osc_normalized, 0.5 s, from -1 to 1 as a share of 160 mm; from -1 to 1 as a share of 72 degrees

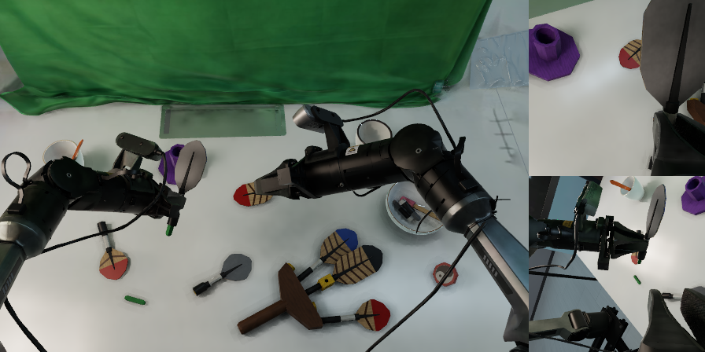R 327 -3 268, 12 82 -56, 40 -55 -73, 22. L 357 151 166, 31 -55 -78, -54 -77 33, 9. Camera 12 15 824, 51 -2 -86, -1 -100 2

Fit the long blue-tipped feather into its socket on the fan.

[0.001, 0.002, -0.001, 0.000, 0.000, 0.000, 0.55, -0.047, -0.061, 0.080, 0.163, -0.309, -0.438, 1.00]
